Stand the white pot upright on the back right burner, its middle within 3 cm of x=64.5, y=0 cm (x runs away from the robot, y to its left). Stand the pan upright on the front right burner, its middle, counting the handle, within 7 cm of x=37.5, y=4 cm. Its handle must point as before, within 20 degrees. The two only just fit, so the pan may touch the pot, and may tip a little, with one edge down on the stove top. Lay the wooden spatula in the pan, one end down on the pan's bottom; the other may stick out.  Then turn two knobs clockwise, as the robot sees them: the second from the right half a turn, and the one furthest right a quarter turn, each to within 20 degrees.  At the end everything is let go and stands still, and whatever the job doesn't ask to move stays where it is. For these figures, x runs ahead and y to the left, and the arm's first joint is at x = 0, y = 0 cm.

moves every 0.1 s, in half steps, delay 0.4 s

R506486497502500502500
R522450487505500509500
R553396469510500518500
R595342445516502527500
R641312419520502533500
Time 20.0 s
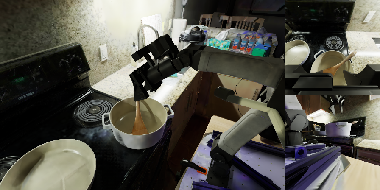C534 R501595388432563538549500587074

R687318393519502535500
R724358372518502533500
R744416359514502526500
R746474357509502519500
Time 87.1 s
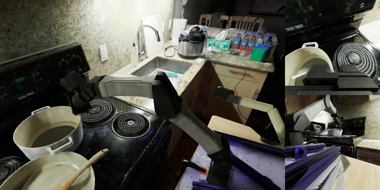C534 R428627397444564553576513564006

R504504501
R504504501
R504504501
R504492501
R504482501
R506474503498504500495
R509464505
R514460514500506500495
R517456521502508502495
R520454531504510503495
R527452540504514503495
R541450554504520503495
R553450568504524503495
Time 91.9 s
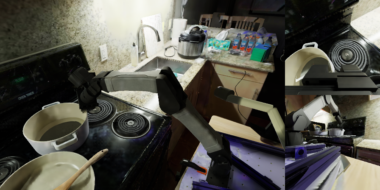C534 R435627402449568552582521553007

R493436507518496503495
R491438509515498506495
R491438509515500506495
R489438509515500508495
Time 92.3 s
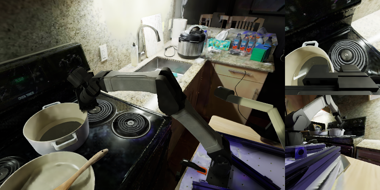C534 R435627402450569553581515556006

R489438509515500508495
R489438509513500510495
R486438510513498510496
R484440510510498514496
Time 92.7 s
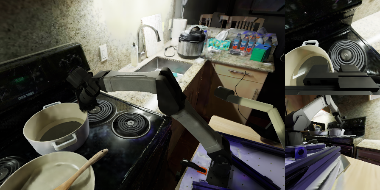C534 R436627401451569553581513557005

R482442512510500516496
R482446512508500515496
R482448512508500517496
R482452510506500515496
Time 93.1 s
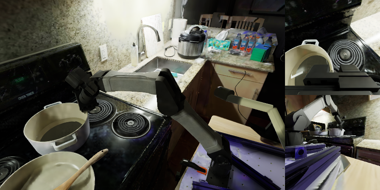C534 R437627401453570554581509558005

R487464506504500515496
R487466504502502514496
R487468504502502512496
R490470503500502512496
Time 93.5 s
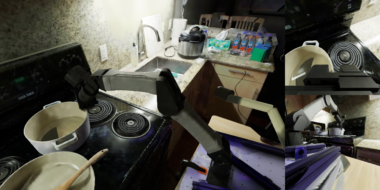C534 R436625402453568556581508558005

R490470503500502512496
R490460503500502512496
R490452503500502512496
R492444503500502512496
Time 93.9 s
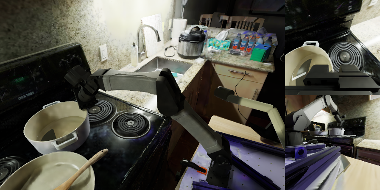C534 R436624402452568556580508559005

R494440503501502510496
R496454501499502508495
R498472502
R498490500
hold
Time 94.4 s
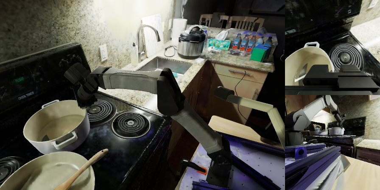C534 R435621402450566556580510559006

R496498499
R496498499
R496498499
R496498499
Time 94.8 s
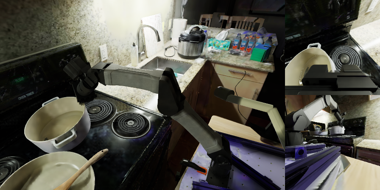C534 R435616402449565557580510560008

R494496501
R494496501
R492498503
R492504503
R494506503
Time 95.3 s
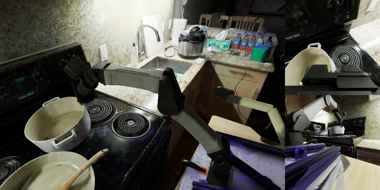C534 R436616402450565557580510559008

R494506503
R502508512500504502493
R511512522502508500493
R524514534502512500492
